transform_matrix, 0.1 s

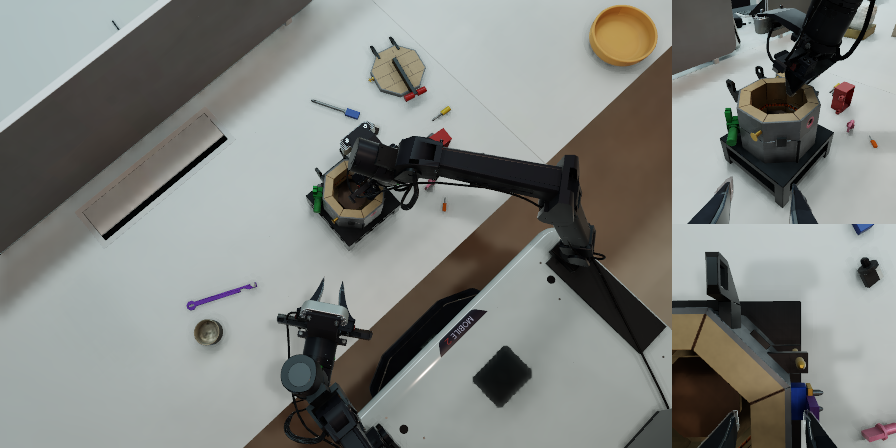R 411 -75 146, 33 -1 -94, -6 -100 -1, 39. L 292 154 223, 58 -79 -20, -81 -59 -2, 33. Camera 204 200 1200, 17 -13 -98, -69 -73 -2
right matrix: 0.941 -0.059 0.333 0.411 -0.058 -0.998 -0.015 -0.075 0.333 -0.005 -0.943 0.146; gripper: 0.039
left matrix: 0.107 -0.808 0.579 0.292 -0.174 -0.589 -0.789 0.154 0.979 -0.016 -0.203 0.223; gripper: 0.033

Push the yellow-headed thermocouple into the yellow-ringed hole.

right matrix: 0.940 0.010 0.342 0.392 0.005 -1.000 0.017 -0.079 0.342 -0.014 -0.939 0.175; gripper: 0.041
left matrix: 0.107 -0.808 0.580 0.292 -0.174 -0.590 -0.789 0.154 0.979 -0.017 -0.204 0.223
